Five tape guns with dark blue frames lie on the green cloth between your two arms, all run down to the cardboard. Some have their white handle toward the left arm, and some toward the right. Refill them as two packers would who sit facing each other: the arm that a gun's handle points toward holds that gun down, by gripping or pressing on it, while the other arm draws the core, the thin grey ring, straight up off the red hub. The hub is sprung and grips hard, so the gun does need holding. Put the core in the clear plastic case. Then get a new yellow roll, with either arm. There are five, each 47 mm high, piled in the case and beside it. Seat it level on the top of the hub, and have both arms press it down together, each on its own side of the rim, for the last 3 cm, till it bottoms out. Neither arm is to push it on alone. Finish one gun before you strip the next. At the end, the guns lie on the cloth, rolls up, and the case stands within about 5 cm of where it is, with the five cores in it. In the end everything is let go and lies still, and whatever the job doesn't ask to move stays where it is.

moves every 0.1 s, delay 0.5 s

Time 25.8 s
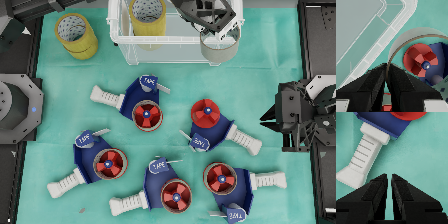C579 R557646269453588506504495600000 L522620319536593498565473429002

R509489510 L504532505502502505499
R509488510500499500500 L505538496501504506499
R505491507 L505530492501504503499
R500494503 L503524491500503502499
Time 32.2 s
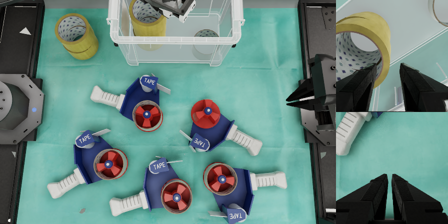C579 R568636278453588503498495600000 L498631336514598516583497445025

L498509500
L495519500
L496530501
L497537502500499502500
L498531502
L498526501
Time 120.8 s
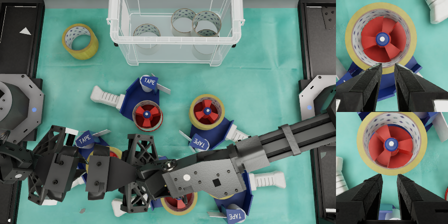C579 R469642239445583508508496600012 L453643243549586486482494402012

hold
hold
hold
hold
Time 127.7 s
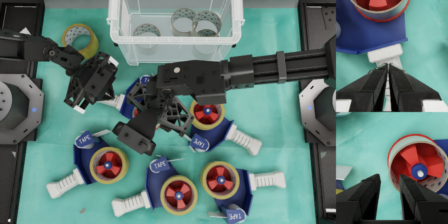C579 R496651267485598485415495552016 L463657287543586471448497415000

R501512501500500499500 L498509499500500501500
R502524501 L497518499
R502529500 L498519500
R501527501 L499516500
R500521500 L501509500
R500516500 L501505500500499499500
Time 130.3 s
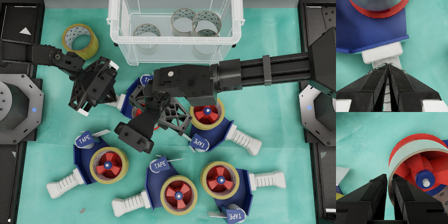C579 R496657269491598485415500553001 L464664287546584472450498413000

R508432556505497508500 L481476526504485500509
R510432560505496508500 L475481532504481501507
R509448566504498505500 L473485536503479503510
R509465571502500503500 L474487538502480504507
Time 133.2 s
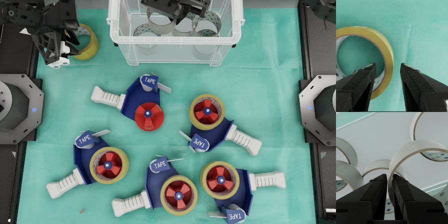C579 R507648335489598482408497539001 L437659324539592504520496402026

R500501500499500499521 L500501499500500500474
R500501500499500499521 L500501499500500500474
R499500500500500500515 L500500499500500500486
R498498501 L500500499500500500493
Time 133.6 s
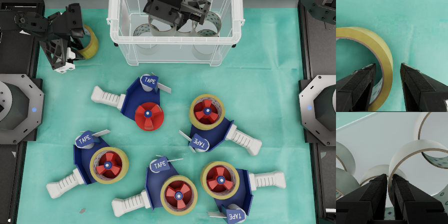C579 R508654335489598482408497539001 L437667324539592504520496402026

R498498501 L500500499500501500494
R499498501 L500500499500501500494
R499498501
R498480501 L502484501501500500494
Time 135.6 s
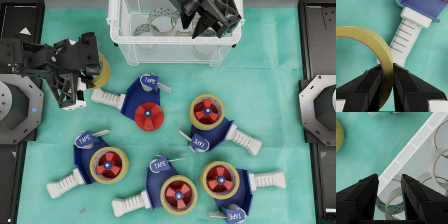C579 R513623311469593480441497580021 L455647293537593503519496402007

R511523460499517507500 L544489470500507497494
R509520470500513505500 L534497479500505497494
R507516476501510504500 L528502485500503497494
R504512486502505502500 L519506492500502496494
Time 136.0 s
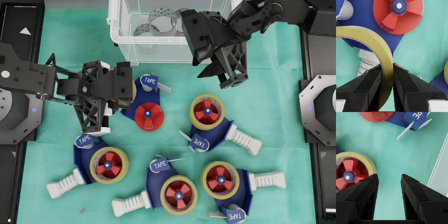C579 R515629291454588489472497596021 L472644279537593499506496400006

R502508494 L513507496500501496494
R501507500 L510501499500500496494
R502506501 L506498501
R502507501 L504495501
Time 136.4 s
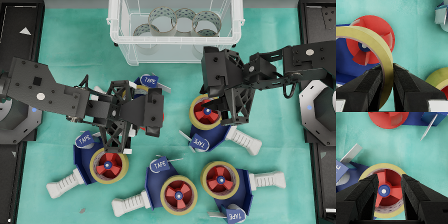C579 R518634278445584499495498600021 L484646269536593496497496400006

R502507501 L503495501
R502507501 L503495501
R502506500 L503495501
R501504500 L503495501
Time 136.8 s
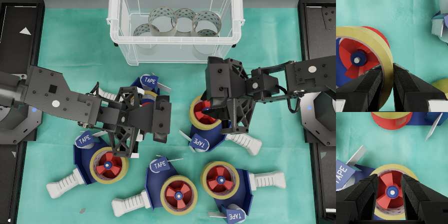C579 R518635275444583501498497600021 L487649267537593495496496400006

R500503500 L503495500
R500503500 L502495500
R500503499 L502496500
L502496500
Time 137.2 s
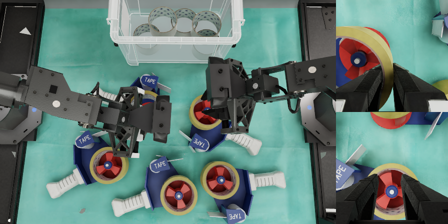C579 R518635276444583502498496600021 L487649267538593495496497400006

L502496500
L502496500
L502496500
L502497500
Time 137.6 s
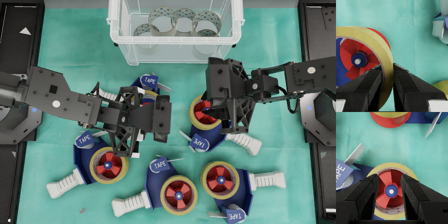C579 R518636276444583502498496600021 L487649267538592495496497400006

L502497500
hold
hold
hold
hold
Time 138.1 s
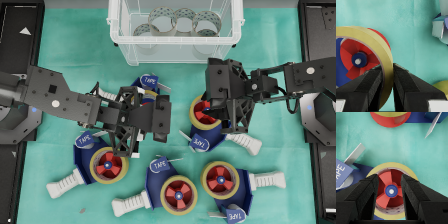C579 R518636276444583502498496600021 L488649267538592495496497400006

L498511501499500501494
L496522501498500503494
L495530501499500503494
L493536504500499505494
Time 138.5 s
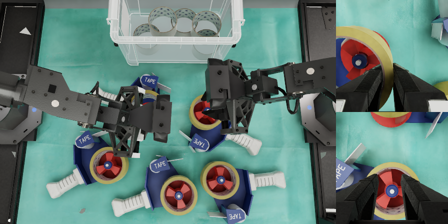C579 R518637275444583502498496600021 L488648267539592495496497400006

L493532504500499504494
L492529504501500504494
L492522505501500504494
L492518505501500504494
L491517505501499505515
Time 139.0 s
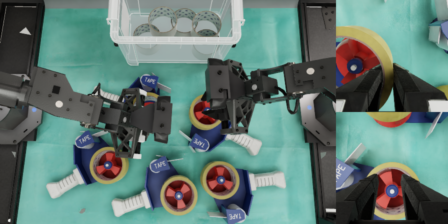C579 R518637275444583502498496600021 L489651266540591493496494400006

L491517505501499505515
L491516505501499505512
L491515505501499504500
L492513504501499504500
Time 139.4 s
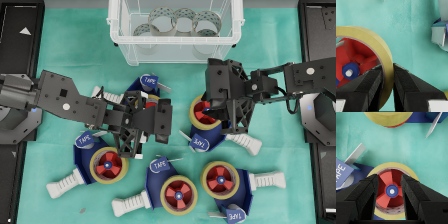C579 R518637275444583502498496600021 L489655266540591493495494400006

L493511504501499504500
L494509504500499503500
L496488503500499502500
L499468502500499500500
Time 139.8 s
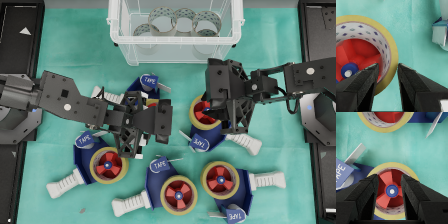C579 R518637275444583502498496600021 L489656266540591493495494400020

R493500500 L497457505
R486499500500500499500 L501449506499500494500
R461499499500500500492 L491459514499500490492
R439498499500500501492 L481469523500500487492
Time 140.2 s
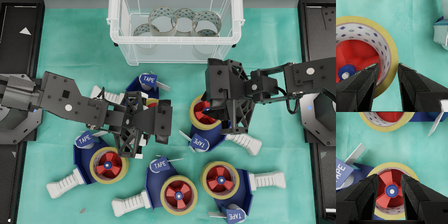C579 R518637275444583502498496600021 L489657266539592493495495400020

R436503499500500502494 L478486525500499487494
R443507499 L481496522500499489500
R463511499 L490507512500500493500
R479511500500500503500 L496513504500500496500
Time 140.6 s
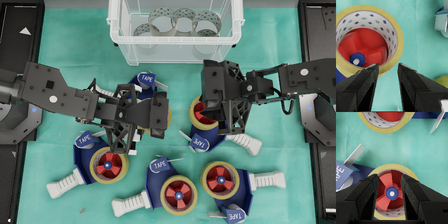C579 R515638275446584502498496600020 L485647269538592494496495400019

R490503501500500503500 L500509499
R493496500500500503500 L501504498
R496493501 L501502498
R496493501 L501501498
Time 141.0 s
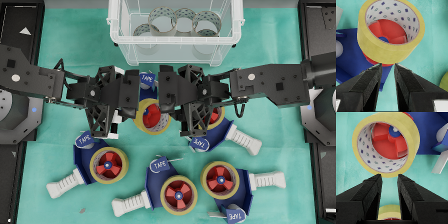C579 R497643274447585502498496600013 L479644277549587495496496400012

R496492500 L501501498
R496492501 L501500498
R497493500 L501500498
R497494501
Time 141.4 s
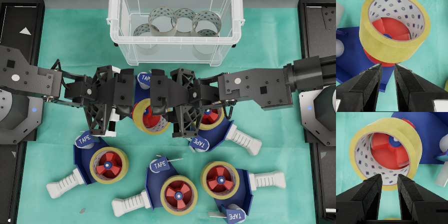C579 R494646274446584502498496600013 L478646278551586495496496400012

R498495501
R499496501
R499496501
R500497501
R500497500
R500497500
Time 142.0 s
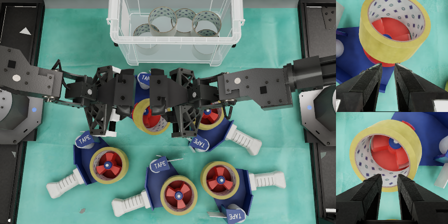C579 R494646274445584502498496600013 L478647278551586495496496400012

R500498500
hold
hold
hold
R516498500 L504500495502501504500
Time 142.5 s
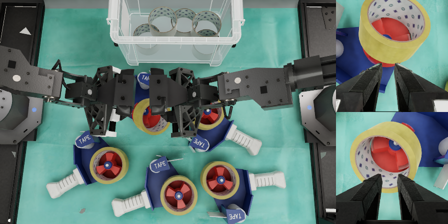C579 R493645274445583502498496600013 L478647278552586495496496400012

R532496501 L507501490504501508500
R550496502 L518500481509501514509
R561499502 L525500476512502519509
R562500502 L531501474515501521511
R559502502 L533502475516500522506
R546505502 L534510480516499522500
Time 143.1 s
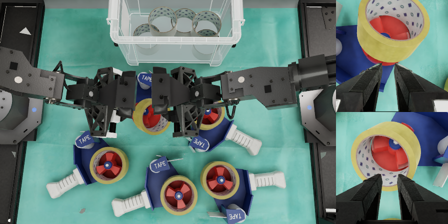C579 R496643274444583502498496600013 L478647277548587496496497400012

R535508501500500497500 L534516484515498520500
R523510501500500496500 L519522494511497514500
R516511500500500496500 L505524501507497509500
R511513500500500496500 L497516506504498503500
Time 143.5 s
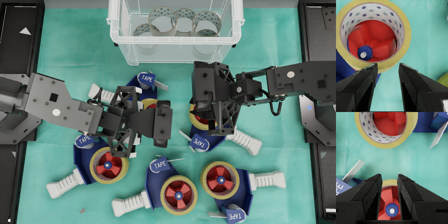C579 R514638275442581502498496600013 L485650269526596508495510401024

R507513500500500496500 L496508508501499499500
R506513500500500496500 L495505508
R505513500500500496500 L492506509
R505513500500500496500 L495501507501499498474
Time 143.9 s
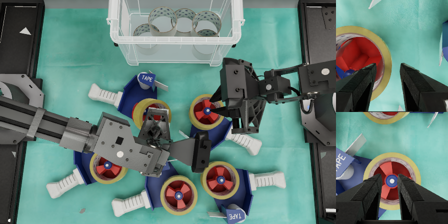C579 R523636276441581502498496600013 L492659264503597524492524403025

R504510500500500497500 L499495506500499498474
R503508500 L500492503500499498486
R501505500 L500492502500499498493
R500503500 L500492502500500498494
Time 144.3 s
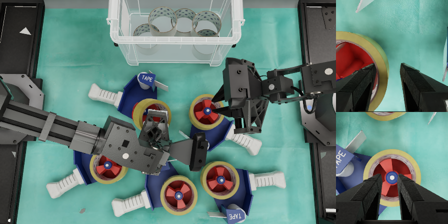C579 R525637276441581502498496600013 L491665265501597525491525404025

L500492502500500498494
R495502500 L499486502496500493494
R489503500500500499500 L501479503493499487494
R480502500 L500473503487499478494
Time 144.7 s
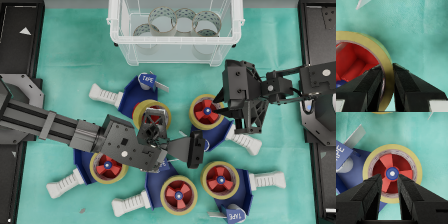C579 R526639276443582502498497600013 L490666266501597526492526404007

R471498499 L498471506483499471494
R465497499 L495474509483499470494
R462496499500500503500 L494479510484498472494
R465495499500500503500 L493486509487498479494
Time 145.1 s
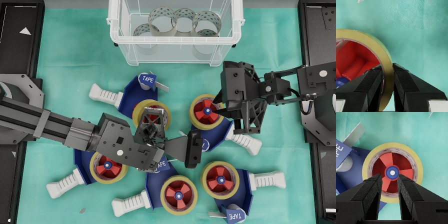C579 R525641276445583502498497600013 L489664266505597523492524403007

R469494499500500503500 L494491508490499484494
R479492500500500503500 L496495506495499491494
R487492500500500503500 L499498503498499496494
R492492500 L501500502
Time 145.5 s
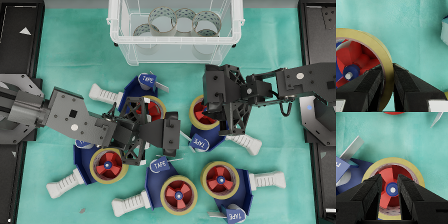C579 R518643275447585502498497600013 L488656267535593505497507400006

R493491500500500503500 L502501502
R494491500 L502501502
R494490500500500503500 L502501502
R495493500 L501501502
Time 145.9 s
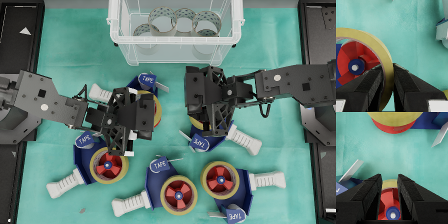C579 R510644275446584502498497600013 L486652268551586496498496400006

R497495500 L501501502
R499497500 L501501502
R499497500
R500498500
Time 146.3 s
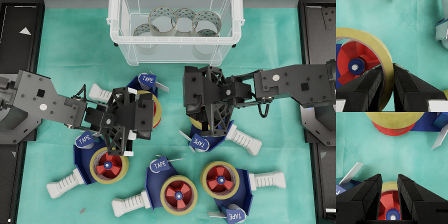C579 R509644275446584502498497600013 L486652268551586496498496400006

hold
hold
hold
hold
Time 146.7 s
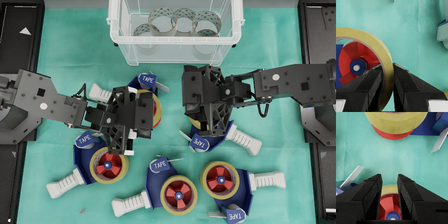C579 R508643275445583502498497600013 L487652269551586496499496400006

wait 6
R500500500 L502505499498500502495
L504509498497500505495
L504511499497500506495
L504511500497499504495
L500512500499500503495
L498512501
L498507501
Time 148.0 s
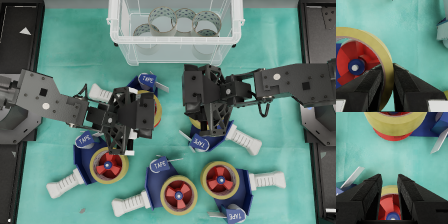C579 R508642275444583502498497600013 L487654268550587495499495400006

L498504500
L497504501500500501516
L496504501500500501516
L496504500500500501512
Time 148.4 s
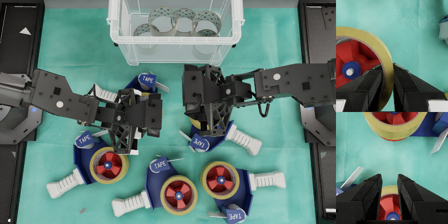C579 R508642275444583502498497600013 L487658268545589493500493400006

L496504501
L496504501
L497502500
L498501500
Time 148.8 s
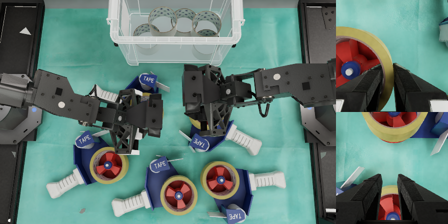C579 R508642275444583502498497600013 L488658268546589493499493400013

L501482500500500499500
L504463499500500498500
R497500500 L504449501499500496500
R495501500500500499500 L504443502499500495500
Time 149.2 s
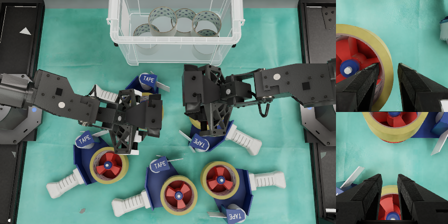C579 R508642275444583502498497600013 L487659268545589493499493400020

R478497501 L490456514501501494493
R462494502 L478469524502501493493
R457498503500501499500 L474487528502501494494
R460506504 L475500526502501495500
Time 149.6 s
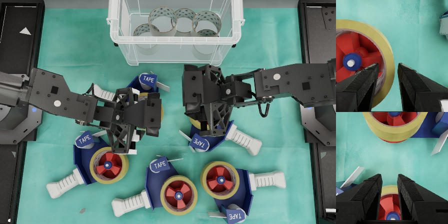C579 R508642275444583502498497600013 L486655268543590494500493400020

R475514504 L485510515501500496500
R488519503500501500500 L494514507
R496514502 L499510501
R498508502 L501505500
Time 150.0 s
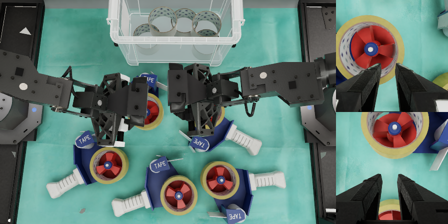C579 R500639275444583502498496600013 L481643274548587494497495400014

R501508502 L501502500
R502507502
R502507502
R502507502
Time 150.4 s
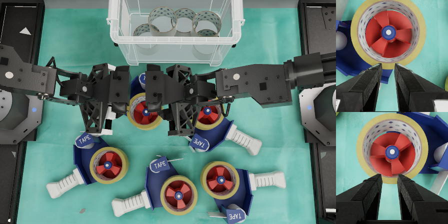C579 R491642275444583502498496600013 L476645279552585495497496400013

R502506502
R502504501
R502503501
R502502501
hold
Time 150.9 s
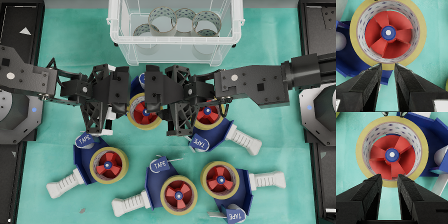C579 R491643275443582502498496600013 L476646279552585495497496400013

hold
hold
hold
R502509498500500499500 L500508500500500501500
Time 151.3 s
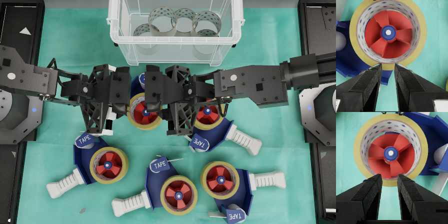C579 R491644275444583502498496600013 L476646279552585495497496400013

R505519498500500497500 L500515499
R505520498 L499516499
R503515498 L499512499
R501512498 L499510499
R502515498 L498510499
R504523499 L498513499
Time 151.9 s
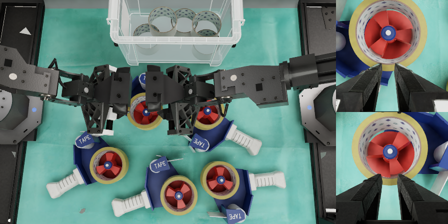C579 R492646276445583502499496600013 L476648279552586495497496400013

R505529499 L498518499
R507530498 L496519499
R507525499 L496518499
R507524499 L495517499
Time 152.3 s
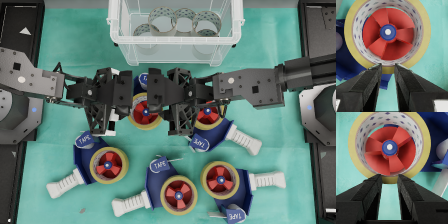C579 R492649276445583502499496600013 L477651279552585495497496400013

R507524499 L496517499
R509524498500500497500 L496513499
R510525498500500496500 L494513499
R510523498501499495500 L494511499501500503500
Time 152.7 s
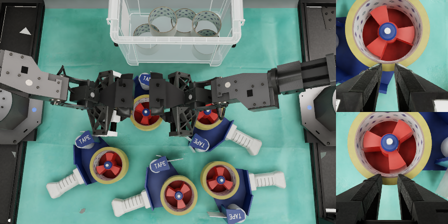C579 R492656276445583502499496600013 L476656279552585495497496400013

R509521499501499495500 L494510499501501504500
R505510498500499495500 L497503499500501503500
R501498498500500496500 L502495499
R502488498500500496500 L501487499
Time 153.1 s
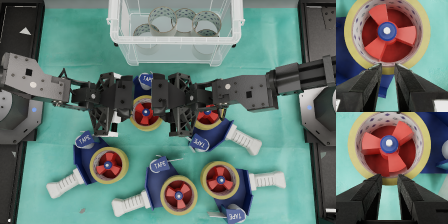C579 R492656276441581502500497600013 L477659279554584495497496400013

R501479498500499496500 L501479499
R500480498 L502481499
R497482498 L505484499
R495485498501499503500 L506489499
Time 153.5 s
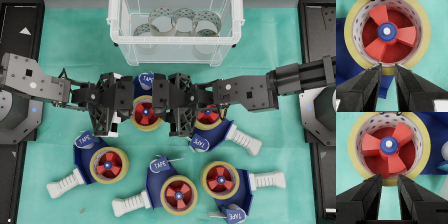C579 R491656276441581503500497600013 L477659279554584495497496400013

R495487498501499503500 L505490499
R495487498500500503500 L505491499
R495487498500500503500 L504493499
R495489498 L503496499
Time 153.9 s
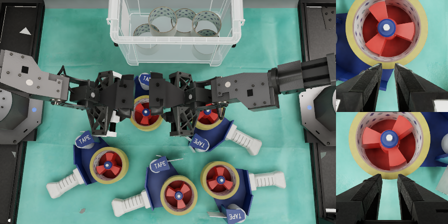C579 R493655276447585502499497600013 L476656279549587495497496400013

R497493498 L502497499
R499497498
R500499498
hold
